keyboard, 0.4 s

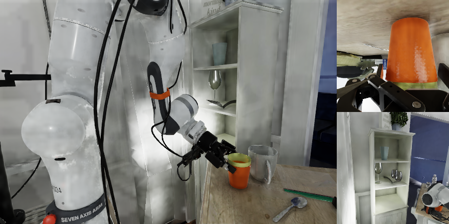R 231 318 541, 69 47 -55, 62 0 78, 89. Camera 388, -1 20 98, 100 5 0

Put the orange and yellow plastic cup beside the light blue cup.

-
